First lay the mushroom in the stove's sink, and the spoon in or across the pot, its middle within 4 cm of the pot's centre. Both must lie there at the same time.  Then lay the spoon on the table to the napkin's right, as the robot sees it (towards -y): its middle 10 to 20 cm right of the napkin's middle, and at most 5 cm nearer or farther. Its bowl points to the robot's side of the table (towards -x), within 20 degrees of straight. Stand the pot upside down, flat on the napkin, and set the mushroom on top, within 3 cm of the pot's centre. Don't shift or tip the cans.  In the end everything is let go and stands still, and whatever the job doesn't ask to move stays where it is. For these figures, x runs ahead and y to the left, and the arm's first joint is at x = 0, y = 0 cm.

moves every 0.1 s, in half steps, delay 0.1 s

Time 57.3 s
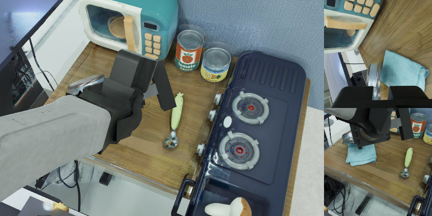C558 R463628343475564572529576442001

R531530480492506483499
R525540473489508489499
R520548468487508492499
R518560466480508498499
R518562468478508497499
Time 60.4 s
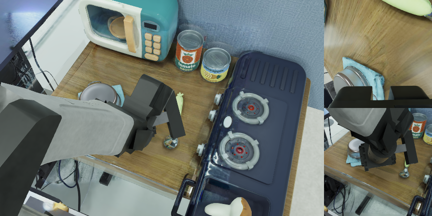C558 R469647334479580557525560424015

R498496502502500500495
hold
hold
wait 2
R501482494504500498500
R503468488508500497500
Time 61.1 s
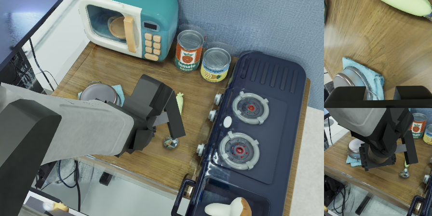C558 R469646334479580557525561424010

R509452479509502495500
R510448469509502495500
R524444453497508492500
R537440440486514486500
R558434439480520479500
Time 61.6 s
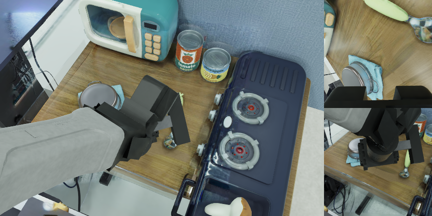C558 R471638326484581556521559422010

R581426447482522470500
R591444449482524466505
R591466449480524465505
R565484462483516474500
R565492460483516474506
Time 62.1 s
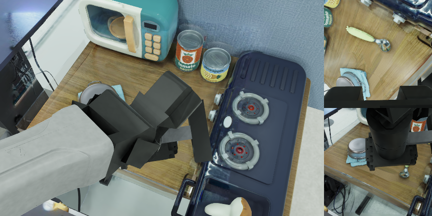C558 R486627312505590544512543411015

R572494456481520474506
R565492460485518476500
R568492458483518476506
R572492452481520474506
R565492460483518476500
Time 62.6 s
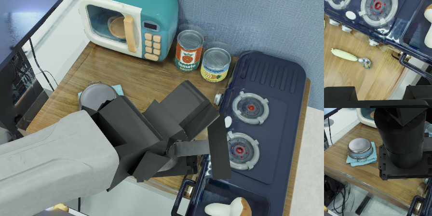C558 R497627303521592533504533406029

R570492458481518476505
R578492455479522473505
R569490462483518478500
R570494456481520477506
R570496456481520477506
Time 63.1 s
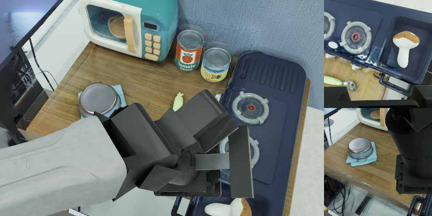C558 R509627295537591520495523403037

R566496458480520479500
R557496461482516484504
R550494466484514486500
R546492471486512486500
R539492477489510489500
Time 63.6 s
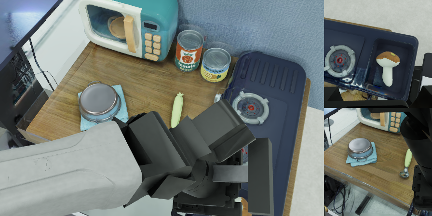C558 R519627287548588506486514402045

R535492480491508489500
R526492487493506493500
R524492489493504493500
R524494489493504493500
R527492489493506493500
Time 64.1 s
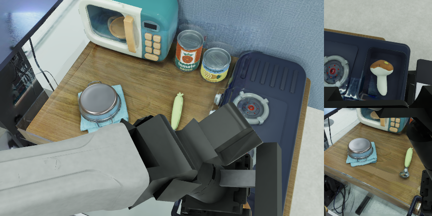C558 R523627285552586501482512402045

R526494487493506493500
R523492491495506495500
R519490494497504496500
R515492496
R512492497
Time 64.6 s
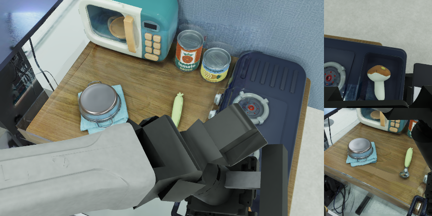C558 R524627283553585497480509403045

R512492499
R512492499
R508494499
R506496499
hold
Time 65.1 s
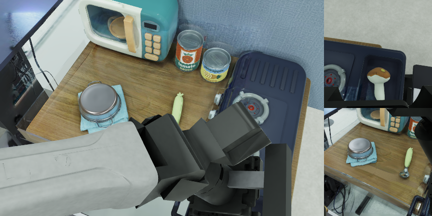C558 R526626283554584496479509403045

hold
hold
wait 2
R502516500498498504500
R506532499497498506500
R506550497495498511500
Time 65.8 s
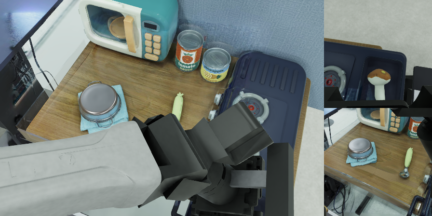C558 R528627283554584496480509402045

R501556494492498513500
R495556493492498515500
R491548493494498513500
R489544493495498511500
R489538493497498512500
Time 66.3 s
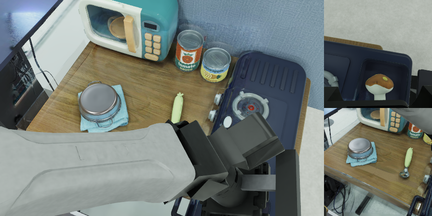C558 R531635283550587493480504402045

R487536494497498512500
R485530494497498510500
R486526496497498508500
R486528496497498508500
R486532496497498510500
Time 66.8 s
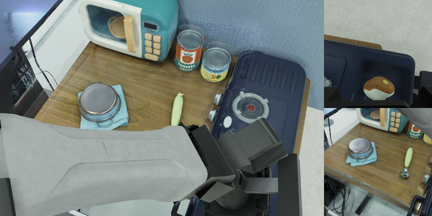C558 R531639282547588492480502402045

R484526496497498510500
R482518496499498508500
R484512496
R486512496500500504495
R486512498500500504495
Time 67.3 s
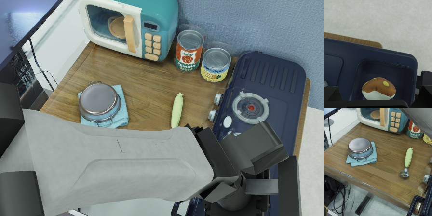C558 R531641282546588491480500402042

R484512498500500504495
R484512498500500504495
R484512498500500504495
R488508499502500504495
R494504501502500502495
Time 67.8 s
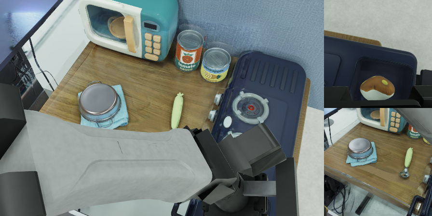C558 R530642281545589491480499402031

R496502502502500502495
R496502502502500502495
R498500502502500500495
R498500502502500500495
R498500502502498500495
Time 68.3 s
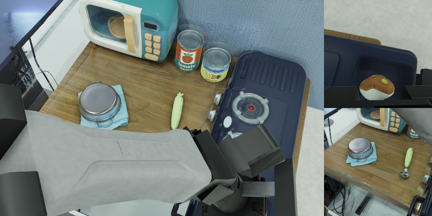C558 R529642281544589491481499402019

R500498502500500500495
R502498502500500500495
R502498500500500500495
R502498500500500500495
R502498500500500500495
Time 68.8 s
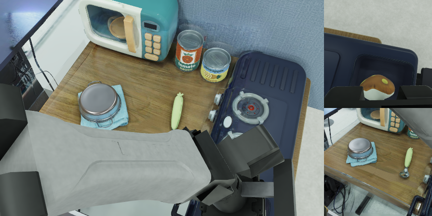C558 R529642282544589491481500402014

R502498500500500500495
R502498500500500500508
hold
hold
hold
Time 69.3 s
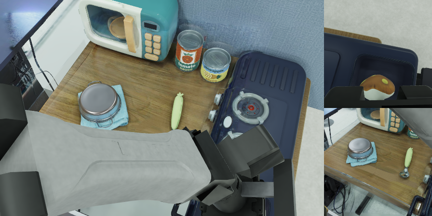C558 R529642282544590491481500402014

hold
hold
R504498500
R504498500
R504498502
R504498502
R504498502
R504498500
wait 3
R500482500503500494500
R500464500505500491500
R502424502510500481500
R505388505514500471500
R486388529516490472500
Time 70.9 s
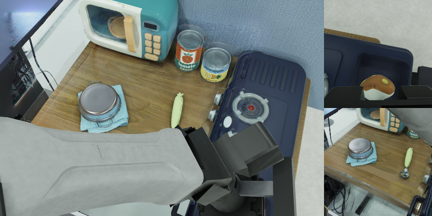C558 R528637281546589493481502402014

R465404552515480476500
R442446565510472487500
R435474569507472493500
R434492564504474497500
R449500540502484500500
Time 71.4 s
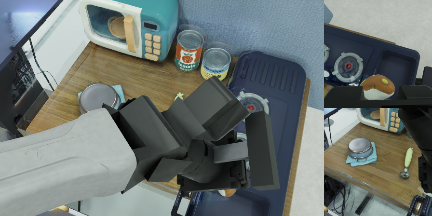C558 R519621295555583510500511401014

R448506534500486500500
R441508535498484500500
R430508548500478498500
R448508528498486498500
R449512524498488500500
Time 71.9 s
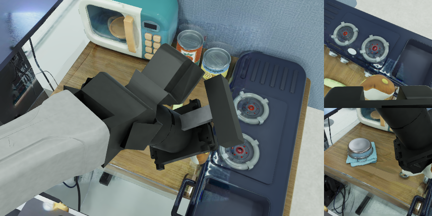C558 R509620307552583520516514402014

R442512527496486500500
R433512540498480500500
R450510526498488498500
R454510529498488498500
R450510534496484498500
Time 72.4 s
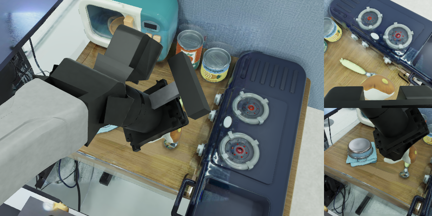C558 R498621315548583527528514405014

R438508545496480498500
R457502535498486496500
R461494540502488496500
R456494547502484496500
R443494558502478496500
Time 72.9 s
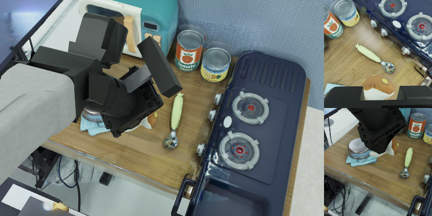C558 R487623324542585532542513410014

R458494543502486496500
R460494546505486495500
R455492553507484495500
R442494563506478497500
R458494547504484497500
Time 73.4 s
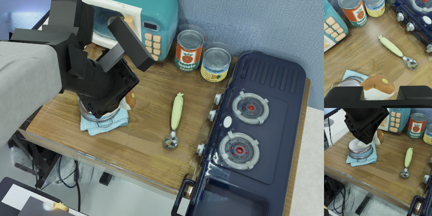C558 R476623334537585538555513418014

R456496547504484497500
R449496552504480497500
R447496554504478498500
R461516542496484498500
R473532527491488495500
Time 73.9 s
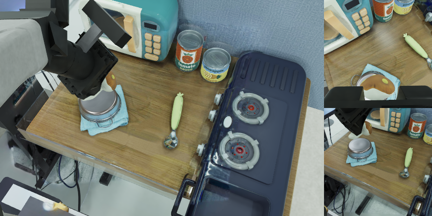C558 R465623345531585542566513426014

R478538517487490494500
R485534510489492495500
R493524509493496495500
R497520506493496493500
R497516506495496493500
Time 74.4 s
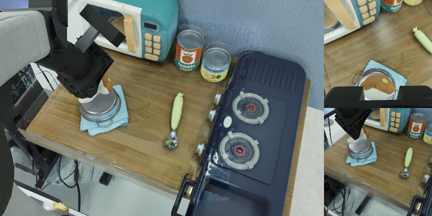C558 R463631347530589535568506427014

R498512504497496494500
R498512504497496494500
R498514504495496493500
R498516504495496493500
R498510502497496494500
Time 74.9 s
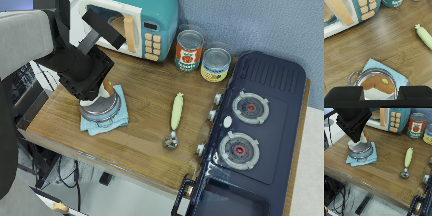C558 R463635347531590531568502427014

R500504502499496494500
R500500504501496494500
R500500504501496494500
R500500504501496494500
R500500504501496494500
R500498504501498494500
hold
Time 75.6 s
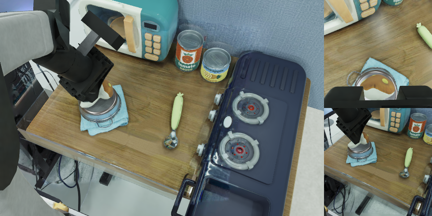C558 R463636347531590530569500427014

hold
hold
hold
hold
hold
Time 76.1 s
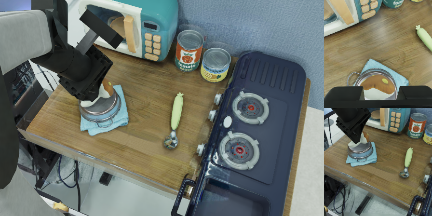C558 R463635347533589531569499427014

R498500500500500500540
R500500500500500500540
R500500500500500500526
R500500500500500500505
hold
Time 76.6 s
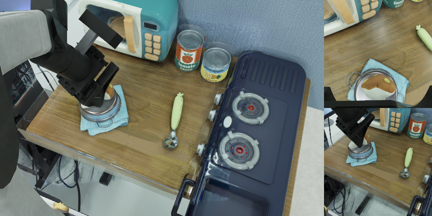C558 R463635347533589531569499428054

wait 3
R498484498502500500500
R497468496504500500500
R493434493508500503500
R489404491514500504500
R488386499522500505500
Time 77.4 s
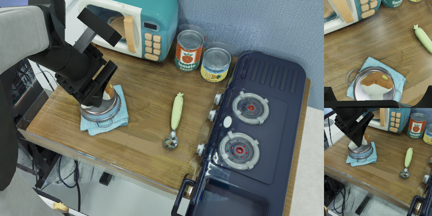C558 R462630345533590529569498428054

R486388502524502505500
R488416497518502504500
R491438491512504503500
R497462490508504503500
R499474494508504503500
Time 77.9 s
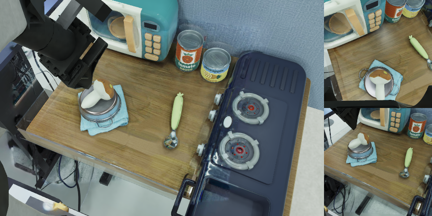C558 R460615346532587538570506429054

R499480494506504503500
R499482494506504503500
R499482494506504503500
R499482494506502503500
R499486494
R500492496
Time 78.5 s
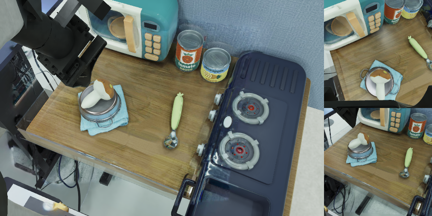C558 R460613346531586540569508428054

R500500496
R500504496
R500504498
R500504498
R500504498
R500504498
R500504498
R500504498
R500504498
R498504498
R498504498
R498504498
R500504498
R500504498
R500504498
R500504498
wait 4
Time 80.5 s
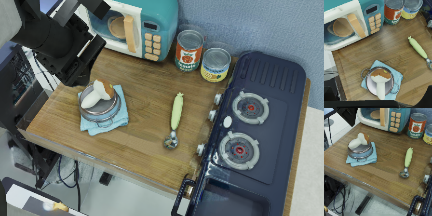C558 R460613346531586540569509428054

hold
hold
hold
hold
hold
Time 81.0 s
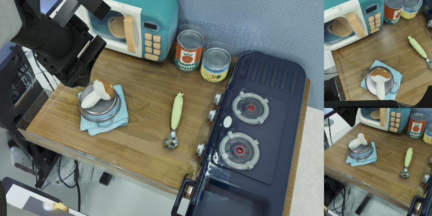C558 R460613346531586540569509428054

hold
hold
hold
hold
hold
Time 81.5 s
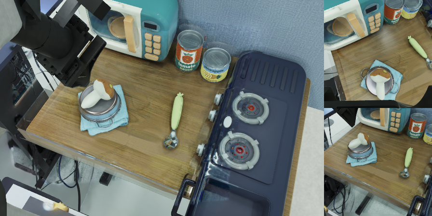C558 R460613346531586540569509428054

done
